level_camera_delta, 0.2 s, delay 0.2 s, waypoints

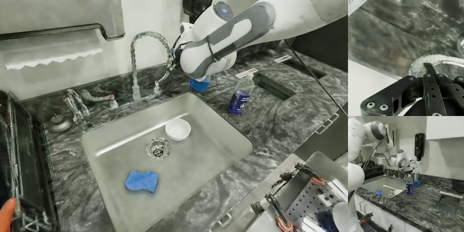R 14 389 687, -38 80 47, -52 24 -82, 0. Camera 492, 5 70 71, 100 -8 0

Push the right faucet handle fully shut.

R492510508501500501499
